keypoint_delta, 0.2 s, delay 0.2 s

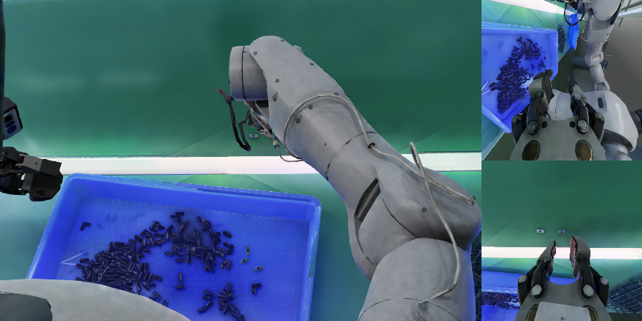R -26 814 578, 2 96 27, 100 -1 -5, 27. L -355 649 410, 95 31 -1, 31 -95 0, 28. Camera 858, -10 84 54, 99 12 0

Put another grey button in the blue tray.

R498500503495501500504501500 L500500500502496500499505500
